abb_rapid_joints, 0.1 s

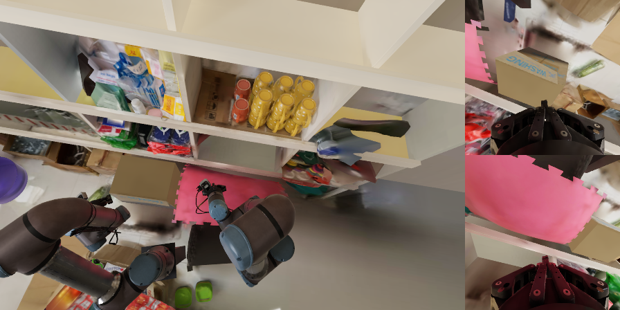R joints 117 -71 151 -201 -103 20, 342 -25 718, 55 2 -84, -7 100 -3, 0. L joints 125 -52 140 -202 -114 25, 368 560 637, 54 -14 -83, -4 98 -19, 0. Camera 76 -3 1923, 34 -12 -93, -14 -99 7
T_ROB_R: MoveAbsJ [117.3,-70.9,151.3,-200.7,-103.4,19.6], vmax, fine, tool0;
T_ROB_R: g_MoveTo 0.0;
T_ROB_L: MoveAbsJ [124.7,-51.8,140.2,-201.5,-114.4,24.6], vmax, fine, tool0;
T_ROB_L: g_MoveTo 0.3;

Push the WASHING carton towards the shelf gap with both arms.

T_ROB_R: MoveAbsJ [119.9,-64.6,150.2,-205.8,-104.7,21.4], vmax, fine, tool0;
T_ROB_L: MoveAbsJ [125.9,-46.4,138.4,-205.2,-115.6,25.4], vmax, fine, tool0;
